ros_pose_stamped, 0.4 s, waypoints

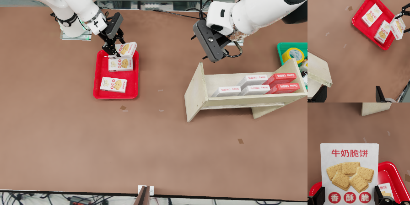R 314 -147 239, 18 46 -87, 95 -30 4, 75. L 454 184 466, -23 -31 -92, -75 -54 37, 80. Camera 866 21 1045, -32 0 -95, -2 100 1
right_pose: {position: {x: 0.3144, y: -0.1469, z: 0.2390}, orientation: {x: -0.774, y: -0.578, z: -0.219, w: 0.136}}
right_gripper: {position: 0.0751}
left_pose: {position: {x: 0.4536, y: 0.1842, z: 0.4657}, orientation: {x: 0.877, y: -0.438, z: -0.036, w: 0.193}}
left_gripper: {position: 0.0803}

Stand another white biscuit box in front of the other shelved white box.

right_pose: {position: {x: 0.3383, y: -0.1157, z: 0.3153}, orientation: {x: -0.771, y: -0.488, z: -0.349, w: 0.214}}
right_gripper: {position: 0.0745}
left_pose: {position: {x: 0.3961, y: 0.0177, z: 0.4564}, orientation: {x: 0.915, y: -0.224, z: -0.074, w: 0.326}}
left_gripper: {position: 0.0800}
